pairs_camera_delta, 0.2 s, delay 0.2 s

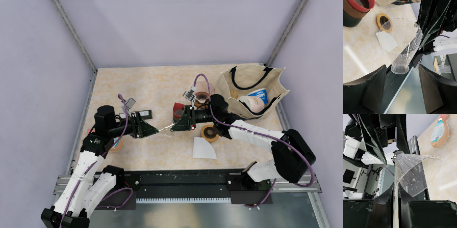R 8 56 773, -99 10 2, 1 -9 100, 4. L -77 64 775, 87 -21 44, 44 -4 -90, 55. Camera 942, -4 -51 -86

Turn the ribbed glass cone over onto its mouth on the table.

R: position x=+0 y=+0 z=+0 rotation rx=-0.1 ry=+0.0 rz=+0.0 grip=-4 | L: position x=+0 y=-2 z=+1 rotation rx=+0.0 ry=-0.2 rz=-0.3 grip=-12
